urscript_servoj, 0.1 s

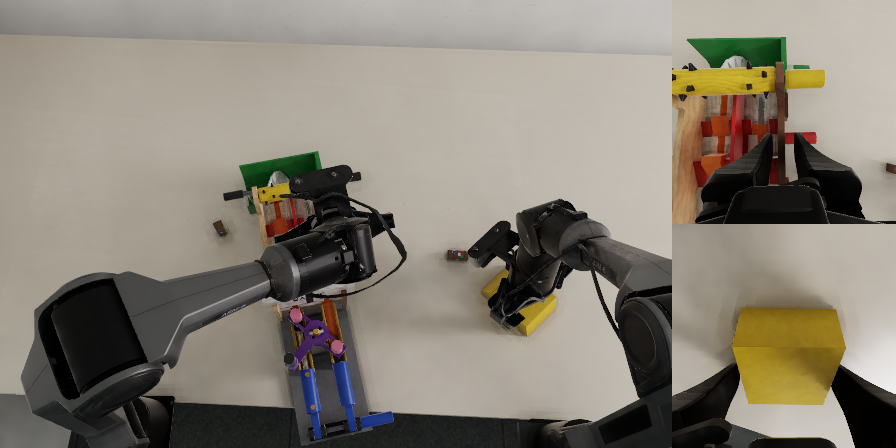R joints 13 100 -43 -8 49 -26, 214 -274 19, -19 -18 -97, 69 -72 0, 88. L joints -60 104 -70 35 55 -91, 290 40 121, 48 12 -87, 25 -97 0, 21. Camera -3 12 840, 38 3 -93, 5 -100 -1
servoj([0.2274, 1.7490, -0.7548, -0.1393, 0.8483, -0.4525]) # right
rq_move(19) # right
servoj([-1.0456, 1.8223, -1.2211, 0.6105, 0.9655, -1.5820]) # left
rq_move(199) # left

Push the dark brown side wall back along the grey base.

rq_move(16) # right
servoj([-1.0346, 1.8391, -1.2088, 0.6208, 0.9415, -1.5916]) # left
rq_move(197) # left
